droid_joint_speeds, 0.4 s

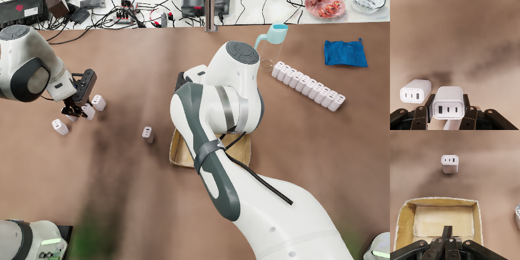R joints 121 73 -83 -108 95 109 -74, 358 58 135, 5 34 -94, 99 -14 0, 0. L joints -5 5 -4 -147 2 154 88, 450 457 88, 2 0 -100, -99 15 -2, 44. Camera 7 0 782, 46 7 -89, 4 -100 -5

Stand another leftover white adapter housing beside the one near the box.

[0.00, 0.00, 0.00, 0.00, 0.00, 0.00, 0.00, 1.00, -0.30, 0.12, -0.25, 0.05, 0.08, 0.07, -0.62, 0.96]
